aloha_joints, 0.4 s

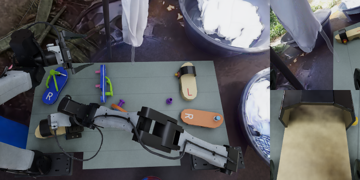R joints 71 156 117 -11 -22 -24, 155 290 105, -15 70 -70, 98 22 1, 97. L joints -4 100 50 30 69 47, 386 153 339, 27 -96 -12, -86 -19 -48, 97. Camera 55 3 883, 31 -3 -95, -3 -100 2
[-0.062, 1.753, 0.881, 0.527, 1.210, 0.826, 0.99, 1.233, 2.718, 2.048, -0.186, -0.383, -0.422, 0.99]

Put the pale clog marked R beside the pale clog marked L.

[-0.062, 1.753, 0.881, 0.527, 1.210, 0.826, 1.00, 1.233, 2.719, 2.051, -0.203, -0.375, -0.405, 1.00]
